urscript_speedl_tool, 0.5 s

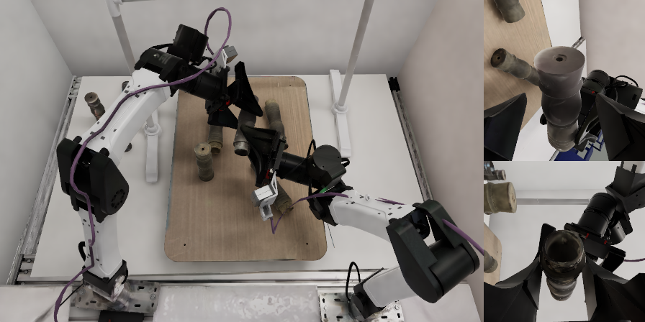R 12 670 443, -96 -12 27, 10 -99 -8, 42. L 19 665 500, 83 56 4, 56 -82 -12, 78. Camera 961, 1 87 50, 100 -1 0

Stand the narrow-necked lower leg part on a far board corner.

speedl(in_tool([-0.039, 0.043, -0.024, -0.04, -0.13, 0.30]), a=5) # right
rq_move(255) # right
speedl(in_tool([0.008, -0.080, -0.186, 0.33, 0.61, 0.34]), a=5) # left
rq_move(34) # left
